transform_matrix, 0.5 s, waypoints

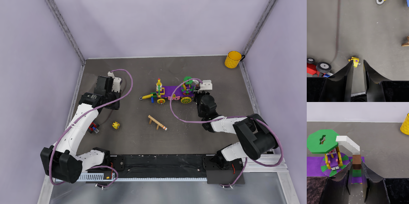R 377 -204 145, 100 -1 -7, 0 -100 2, 16. L 269 237 171, 55 -13 -83, -24 -97 0, 17. Camera -162 12 954, 49 4 -87, 0 -100 -4
right matrix: 0.068 -0.004 0.998 0.377 0.025 -1.000 -0.005 -0.204 0.997 0.025 -0.068 0.145; gripper: 0.016
left matrix: 0.803 -0.240 0.546 0.269 -0.198 -0.971 -0.135 0.237 0.562 0.000 -0.827 0.171; gripper: 0.017

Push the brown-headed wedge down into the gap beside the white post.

right matrix: 0.015 -0.007 1.000 0.379 0.000 -1.000 -0.007 -0.206 1.000 0.000 -0.015 0.158; gripper: 0.000
left matrix: 0.803 -0.240 0.546 0.269 -0.199 -0.971 -0.135 0.237 0.562 0.000 -0.827 0.171; gripper: 0.016
